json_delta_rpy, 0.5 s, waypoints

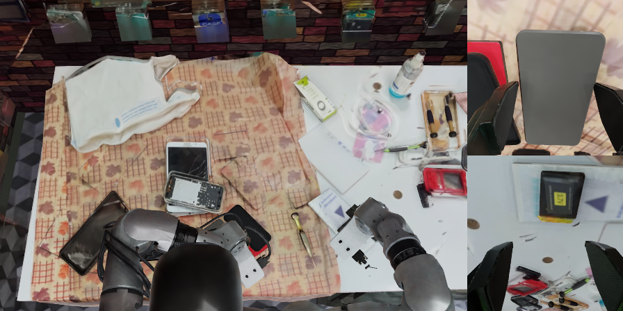R 224 -330 100, 14 -22 -97, 80 60 -3, 57. L 191 -34 16, -1 0 -100, -55 83 1, 64. Camera -5 -28 1027, 40 -2 -92, -4 -100 0

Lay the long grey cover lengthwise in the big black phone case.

{"right": {"position": {"x": -0.1, "y": -0.2, "z": 0.1}, "grip": 0.69}, "left": {"position": {"x": 13.8, "y": 44.5, "z": 70.5}, "rotation": {"roll": -0.3, "pitch": 0.0, "yaw": 21.8}, "grip": 0.29}}
